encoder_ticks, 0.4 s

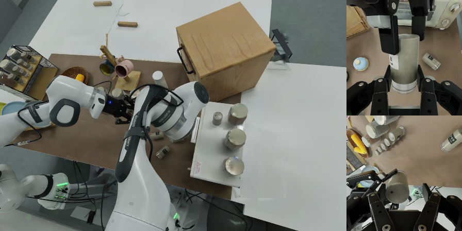R joints 32 -17 -41 -125 37 99 16, 449 -281 289, -6 74 -67, -53 -59 -60, 67. L joints -36 15 -17 -96 -33 138 58, 451 -238 266, 3 -64 -77, -100 -5 0, 40. Camera 246 -572 936, 31 23 -92, 20 -96 -17
2411,1851,1582,628,2465,3171,2227,67,1639,2218,1859,956,1670,3624,2710,40

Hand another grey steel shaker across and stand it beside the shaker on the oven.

2409,1849,1581,623,2488,3179,2228,68,1640,2220,1857,957,1666,3626,2712,0
